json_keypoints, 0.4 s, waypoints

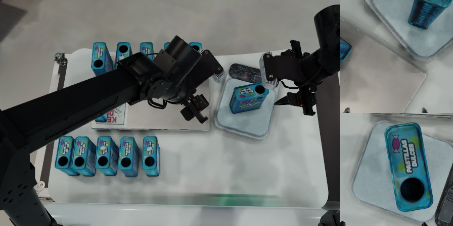R 327 -213 167, -3 42 -91, 100 5 -1, 55. L 314 -15 164, 25 -37 -90, -82 -57 0, 50. Camera 0 1 872, 36 5 -93, 3 -100 -4
{"right": {"points": [329.9, -263.3, 275.3, 289.0, -214.4, 166.9, 364.0, -210.8, 166.2]}, "left": {"points": [284.2, 29.4, 271.1, 285.4, -34.7, 163.8, 343.1, 5.1, 163.5]}}

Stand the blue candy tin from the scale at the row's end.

{"right": {"points": [364.1, -238.0, 259.9, 314.4, -196.9, 152.0, 388.0, -180.6, 150.6]}, "left": {"points": [254.9, 131.0, 269.2, 288.3, 75.3, 162.3, 320.4, 138.4, 162.9]}}
